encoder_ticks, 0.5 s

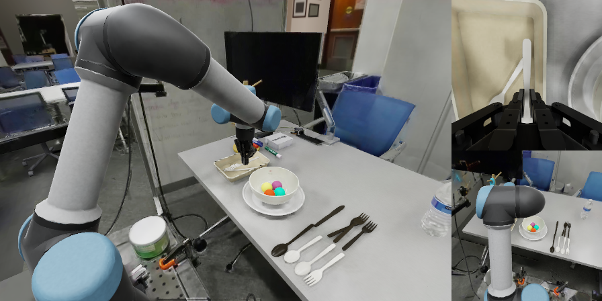R joints -162 -57 93 -125 -90 19, 574 323 74, -2 0 -100, -2 -100 0, 7. Camera 94 -324 575, 45 75 -49, 84 -54 -5
199,1404,3104,628,1028,2262,7

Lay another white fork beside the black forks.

153,1352,3094,699,1031,2201,0
